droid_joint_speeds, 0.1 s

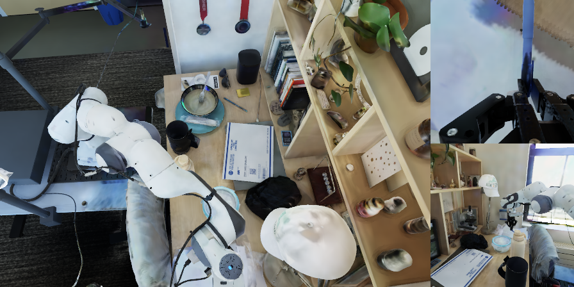R joints -37 58 -21 -58 18 105 -5, 490 -547 91, -10 13 -99, 79 62 0, 13. Camera 474 -630 1266, 4 45 -89, 100 -9 0

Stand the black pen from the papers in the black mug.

[0.34, -0.69, -0.11, -0.93, -0.07, 0.21, 0.04, 1.00]
